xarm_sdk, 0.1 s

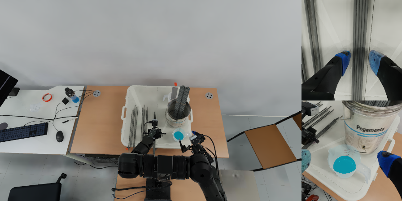R 222 -160 193, 80 45 -40, 52 -85 7, 93. L 286 46 10, 31 0 -95, 1 -100 0, 27. Camera -81 45 1240, 47 3 -88, 4 -100 -1
right.set_servo_cartesian([222.1, -159.6, 192.7, 169.8, -65.9, 40.7])
right.set_gripper_position(850)
left.set_servo_cartesian([286.3, 46.0, 10.4, 180.0, -18.3, 0.5])
left.set_gripper_position(249)

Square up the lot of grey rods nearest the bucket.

left.set_servo_cartesian([281.0, 47.1, 18.1, 180.0, -18.8, -1.7])
left.set_gripper_position(347)
